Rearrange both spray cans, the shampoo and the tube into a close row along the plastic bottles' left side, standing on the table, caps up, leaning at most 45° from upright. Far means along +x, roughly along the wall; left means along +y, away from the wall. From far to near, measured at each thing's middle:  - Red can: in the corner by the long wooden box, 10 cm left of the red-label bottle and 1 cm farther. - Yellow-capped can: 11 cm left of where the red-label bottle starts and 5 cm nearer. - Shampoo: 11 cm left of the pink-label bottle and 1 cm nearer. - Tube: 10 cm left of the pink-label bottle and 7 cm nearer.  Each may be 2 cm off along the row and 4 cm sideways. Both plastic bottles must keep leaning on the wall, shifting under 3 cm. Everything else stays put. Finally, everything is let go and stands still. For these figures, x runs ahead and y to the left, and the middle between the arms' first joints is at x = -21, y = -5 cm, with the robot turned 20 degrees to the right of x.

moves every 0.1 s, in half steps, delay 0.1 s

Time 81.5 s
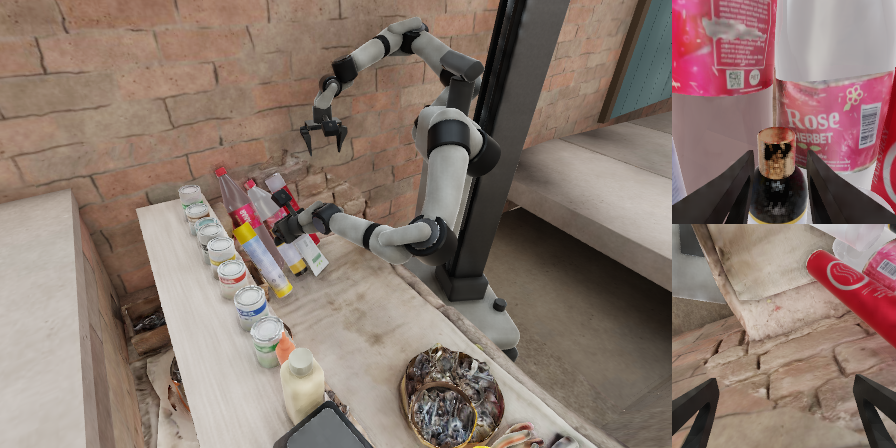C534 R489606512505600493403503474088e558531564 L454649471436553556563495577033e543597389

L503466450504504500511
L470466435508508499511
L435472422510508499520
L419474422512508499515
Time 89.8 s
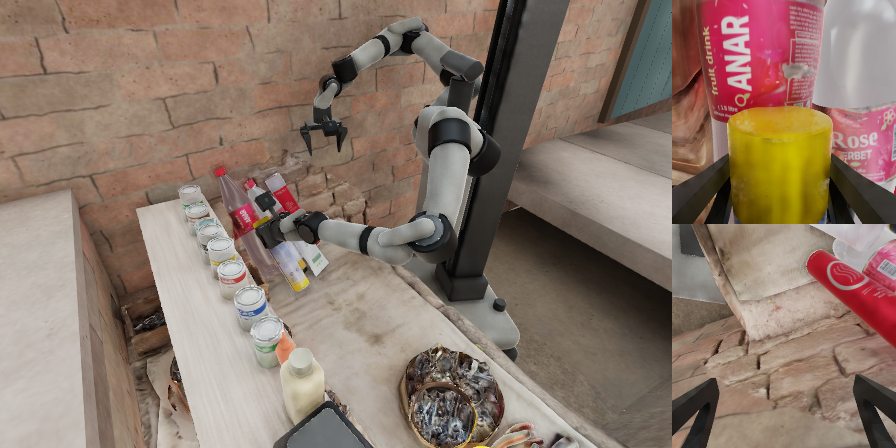C534 R489606512505600493403503474088e558531564 L444646467442546567571488569053e542597389

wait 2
L502502500500502500514
L502502500500502500512
L500500500500500500511
L500492504
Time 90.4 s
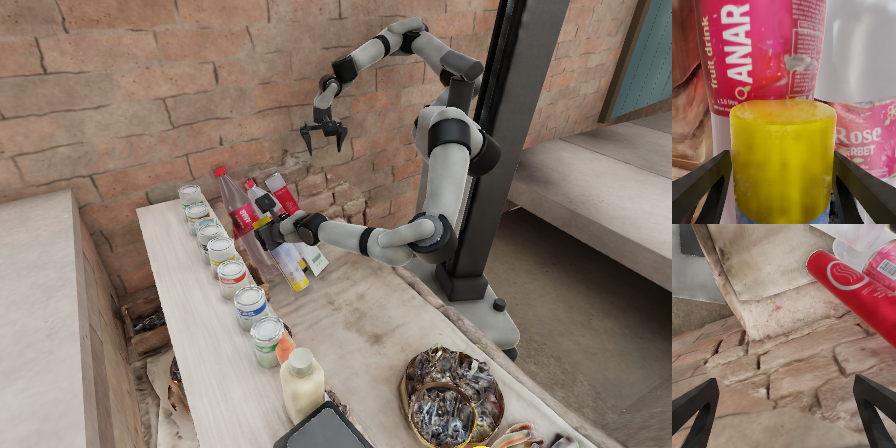C534 R489606512505600493403503474088e558531564 L445648466443547567571488569063e542597389

L498488504
L498490504
L500492504
L511484489
L522476474
L532470453
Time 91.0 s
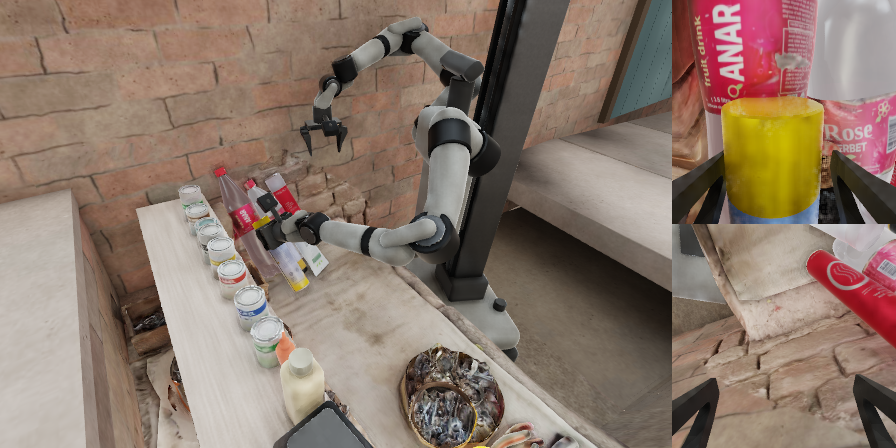C534 R489606512505600493403503474088e558531564 L447646465443547568572488569063e544594387

L535466445
L531454487500502498500
L525446530502502496500
L519430582504504496500
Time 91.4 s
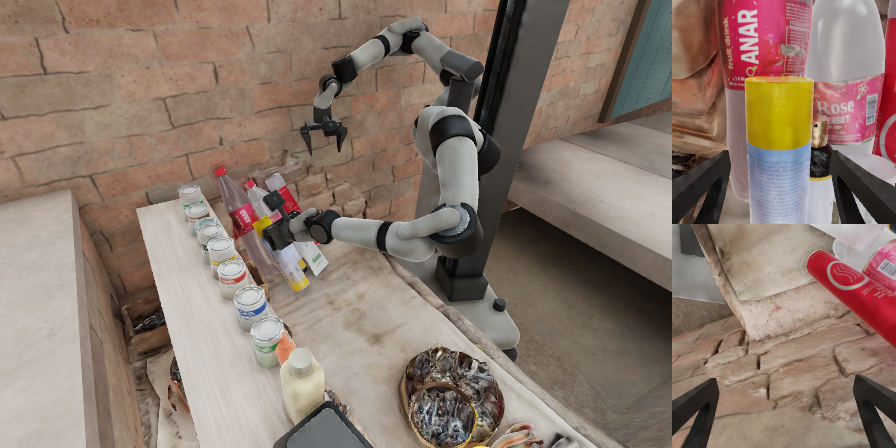C534 R489606512505600493403503474088e558531564 L453638461444547568572487568063e548588384

L511430601507504495500
L508428615507504495500
L509426617507504495500
L505438617507506495505
